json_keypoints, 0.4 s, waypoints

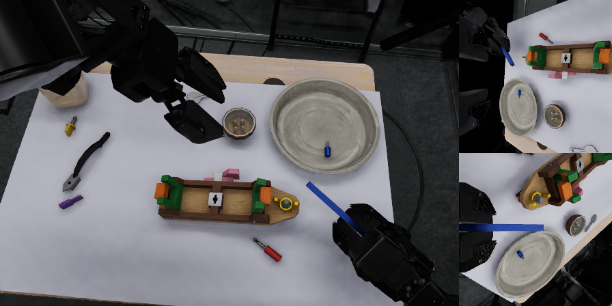R 332 -177 111, 67 29 -68, 68 -61 41, 11. L 422 57 302, 0 -60 -80, 100 4 -3, 42. Camera 155 21 759, 41 3 -91, 7 -100 0
{"right": {"points": [251.3, -211.5, 192.8, 321.6, -167.8, 104.6, 342.5, -186.5, 117.3]}, "left": {"points": [422.1, 129.2, 397.5, 453.0, 58.4, 300.7, 391.1, 55.7, 302.7]}}

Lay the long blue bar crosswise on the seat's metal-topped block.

{"right": {"points": [258.9, -194.8, 196.4, 337.2, -150.7, 116.3, 351.0, -160.6, 126.8]}, "left": {"points": [423.7, 115.5, 445.3, 457.3, 52.7, 343.8, 395.5, 43.2, 348.5]}}
